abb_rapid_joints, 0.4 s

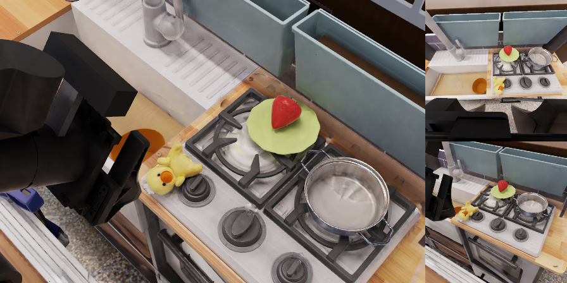R joints 2 28 25 -39 2 3, 187 1 92, 74 -2 -67, -3 -100 0, 62. Camera 56 -281 598, 40 39 -83, 70 -71 0
MoveAbsJ [2.0,28.1,25.3,-39.3,2.5,2.7], vmax, fine, tool0;
g_MoveTo 61.9;

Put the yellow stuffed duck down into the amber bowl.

MoveAbsJ [0.3,43.3,8.6,-2.7,1.2,0.8], vmax, fine, tool0;
g_MoveTo 58.5;
